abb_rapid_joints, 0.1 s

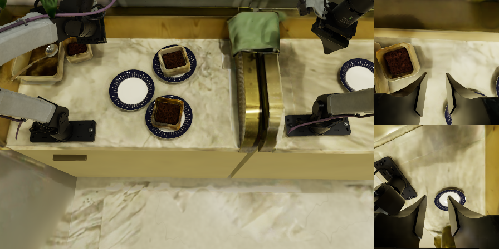R joints 3 70 71 -87 -12 -65, 178 -387 190, 8 22 -97, 93 -37 -1, 39. L joints -27 74 45 -25 -16 -21, 289 292 96, 63 -1 -78, -1 -100 1, 34. Camera -287 16 830, 35 -1 -94, -2 -100 0
T_ROB_R: MoveAbsJ [2.6,69.6,71.3,-86.5,-12.4,-64.7], vmax, fine, tool0;
T_ROB_R: g_MoveTo 38.8;
T_ROB_L: MoveAbsJ [-26.6,73.9,45.0,-24.7,-15.6,-21.2], vmax, fine, tool0;
T_ROB_L: g_MoveTo 34.0;

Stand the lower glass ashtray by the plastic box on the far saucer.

T_ROB_R: g_MoveTo 39.8;
T_ROB_L: MoveAbsJ [-23.5,73.3,44.6,-26.6,-19.5,-25.1], vmax, fine, tool0;
T_ROB_L: g_MoveTo 34.3;
